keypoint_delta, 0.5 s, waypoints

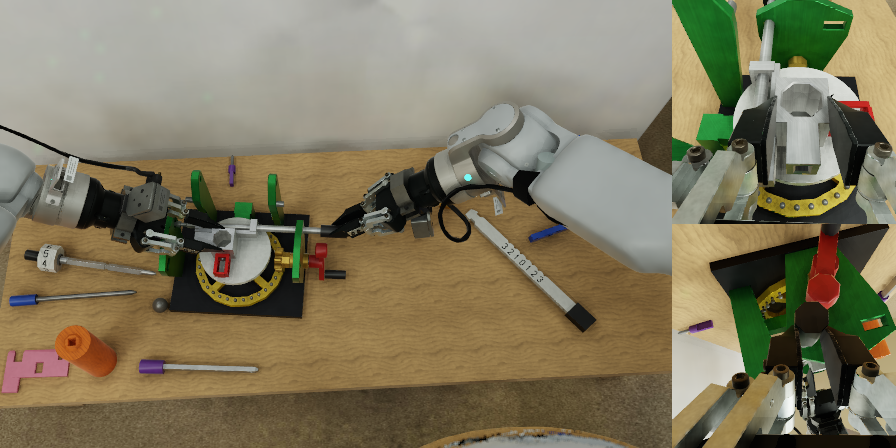R 2 890 392, -79 60 -11, -5 -25 -97, 18. L -175 873 370, 85 52 -5, -5 -1 -100, 34. Camera 1214, 0 91 41, 100 0 0

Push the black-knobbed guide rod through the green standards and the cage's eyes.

R486499502499496484500505519 L500500500502500534498500467
